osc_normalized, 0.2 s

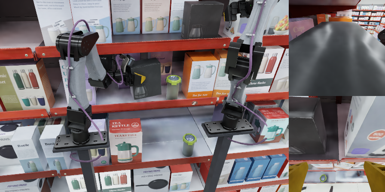R 188 -355 421, 85 -3 -52, 0 -100 5, 93. L 281 38 138, 18 -98 -9, -98 -18 3, 71. Camera -638 152 607, 83 -12 -54, -14 -99 1

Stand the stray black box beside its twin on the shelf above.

[0.000, 0.000, 0.000, 0.000, 0.000, 0.000, -1.00, -0.181, 0.004, -0.004, 0.003, 0.034, -0.008, 0.34]
